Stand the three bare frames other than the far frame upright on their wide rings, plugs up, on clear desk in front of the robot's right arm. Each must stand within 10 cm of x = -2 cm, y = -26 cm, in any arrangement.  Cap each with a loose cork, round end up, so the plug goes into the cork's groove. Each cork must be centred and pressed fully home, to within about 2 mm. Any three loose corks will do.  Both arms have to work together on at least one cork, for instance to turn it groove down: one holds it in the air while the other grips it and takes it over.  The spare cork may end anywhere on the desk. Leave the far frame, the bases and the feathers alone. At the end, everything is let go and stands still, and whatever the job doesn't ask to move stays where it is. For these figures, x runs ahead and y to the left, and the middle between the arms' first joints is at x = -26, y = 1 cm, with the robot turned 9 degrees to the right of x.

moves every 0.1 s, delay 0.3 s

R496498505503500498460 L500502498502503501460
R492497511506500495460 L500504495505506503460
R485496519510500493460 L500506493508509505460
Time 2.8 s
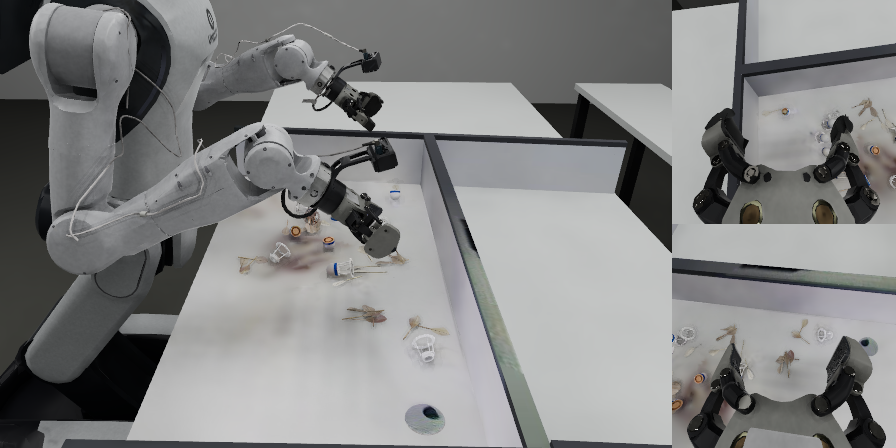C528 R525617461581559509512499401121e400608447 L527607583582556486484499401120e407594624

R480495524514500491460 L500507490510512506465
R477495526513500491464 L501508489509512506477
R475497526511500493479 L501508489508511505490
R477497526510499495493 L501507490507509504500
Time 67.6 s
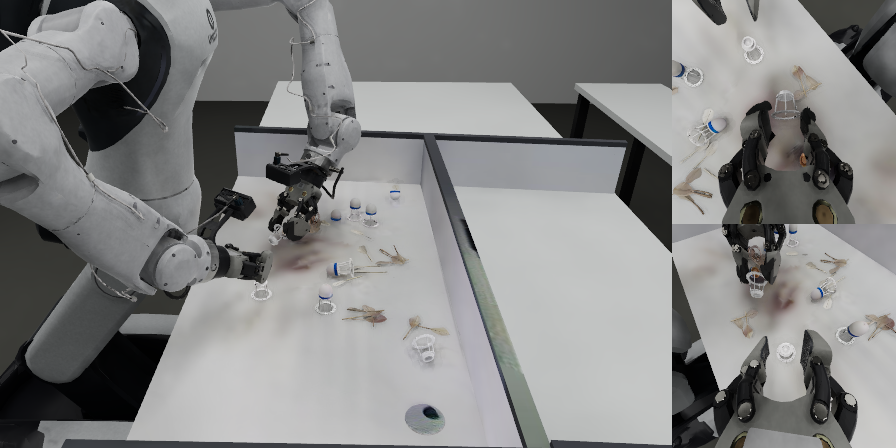C528 R464641478550546573583500444045e407546392 L470643508454570445422499563039e481531581

L500493499
L500496499
L500498499
hold
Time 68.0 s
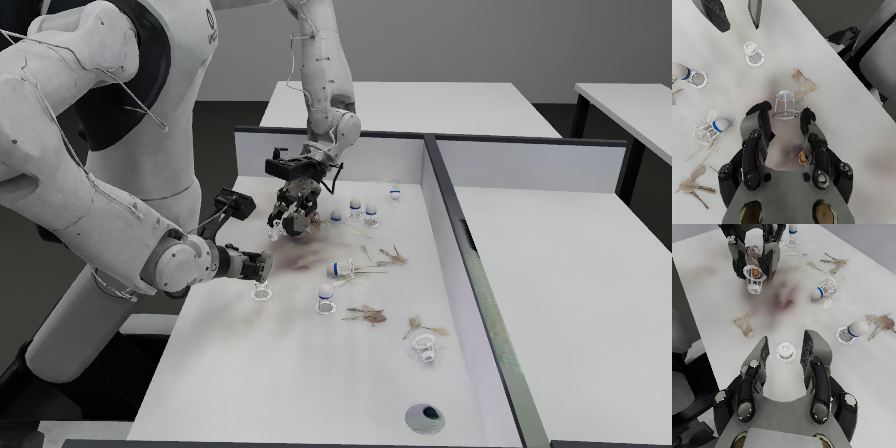C528 R464641478550546573583500444045e407546392 L470640508454570445422499563039e481530583

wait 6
R504494503502498498495 L502496501497498501490
R508488507504495495495 L505492501494496502490
R514480512506492491500 L510488503490494503490
R518475515508489489500 L512485504487493504490
R513483509505493493500 L508492504492496502490
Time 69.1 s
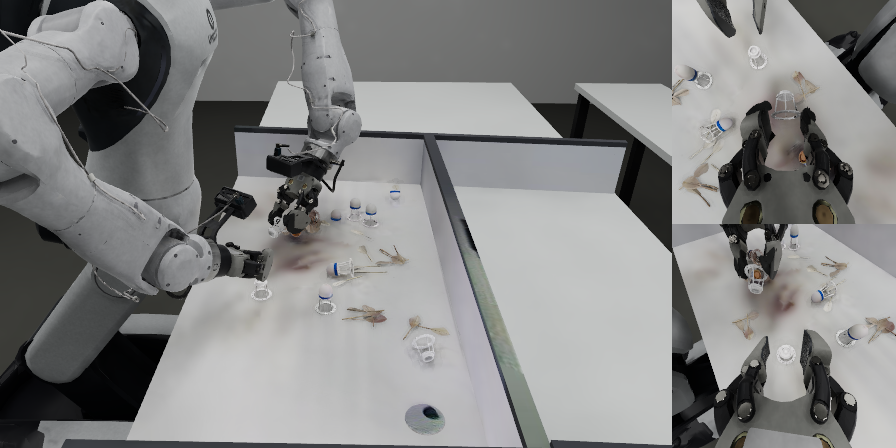C528 R466638480549543576585499447041e408547392 L471638508455566440420501560039e481530586

R514484508503496494500 L509492503494496501490
R515477513505494493500 L512486503492495502490
R520471516506492491500 L514484505491495503490
R513483509503495494500 L509491503494497501490
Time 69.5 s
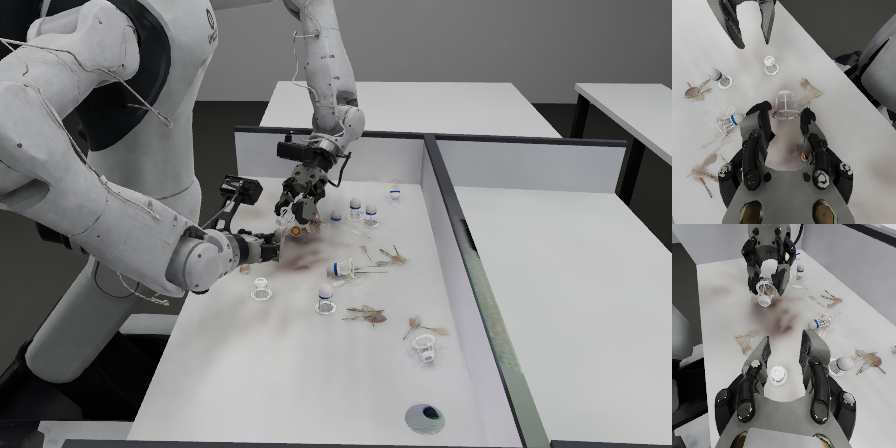C528 R471631485544531584590494456041e409550392 L475633509457555428416506554039e481531593

R517477513505494493500 L516484505492495502490e497505519
R523465521508490490500 L523471506487493504490
R528463525509489487500 L528471508486492503490
R525470526509489487500 L523475507486492503490
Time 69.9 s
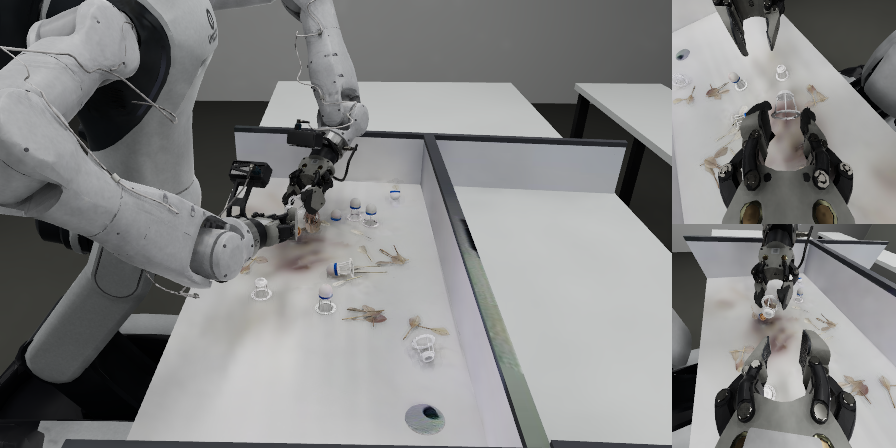C528 R477621490537521591593489465041e412554393 L479626511460544420413508548039e479532599

R518482521507492491500 L517483505489493503490
R511491514504496495500 L511491504492495502490
R506496510502498497500 L507494502494497502490
R505496508501498498500 L505496502495497502490
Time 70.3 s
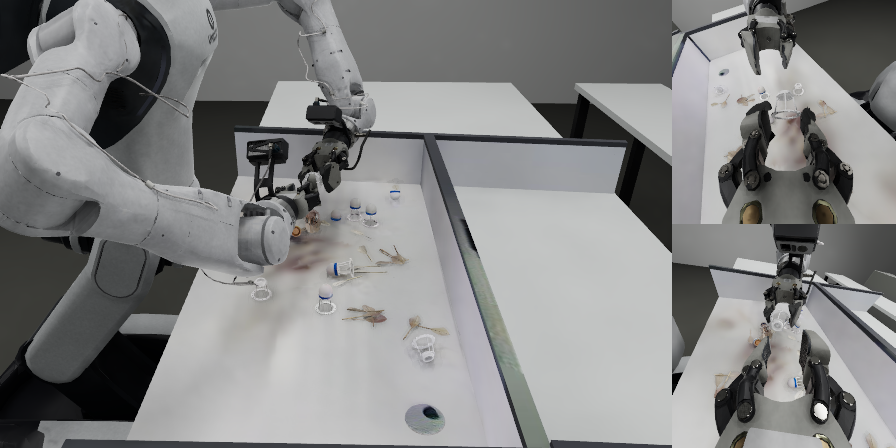C528 R487608501525503597594477476041e418561396 L488615513468526409408512536039e478535607

R504496506 L505496501496497501490e497508508
R503497505501499498500 L504497501497498500490
R501499505 L504497502497498501490
R501501504 L504496502496498501490
